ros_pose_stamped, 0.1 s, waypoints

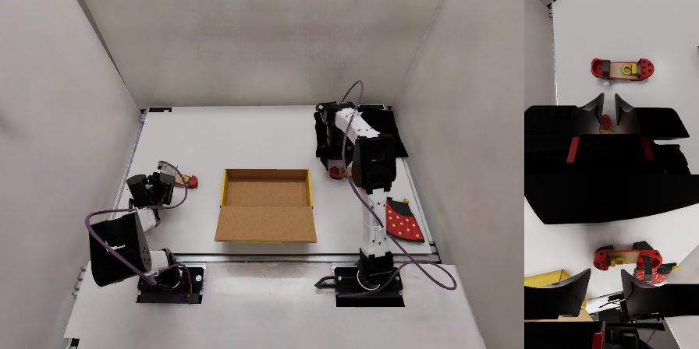R 405 -258 55, 0 -20 -98, -15 -97 20, 58. L 314 374 58, 87 -2 -49, -18 -94 -28, 24. Camera -209 2 946, 54 2 -84, 1 -100 -2
right_pose: {position: {x: 0.4046, y: -0.2576, z: 0.0547}, orientation: {x: 0.992, y: -0.073, z: 0.005, w: 0.101}}
right_gripper: {position: 0.0584}
left_pose: {position: {x: 0.3140, y: 0.3744, z: 0.0580}, orientation: {x: -0.851, y: 0.149, z: -0.498, w: 0.076}}
left_gripper: {position: 0.0237}

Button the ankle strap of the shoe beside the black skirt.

right_pose: {position: {x: 0.3915, y: -0.2768, z: 0.1112}, orientation: {x: 0.993, y: -0.066, z: 0.041, w: 0.090}}
right_gripper: {position: 0.0592}
left_pose: {position: {x: 0.3142, y: 0.3743, z: 0.0584}, orientation: {x: -0.850, y: 0.150, z: -0.499, w: 0.076}}
left_gripper: {position: 0.0236}
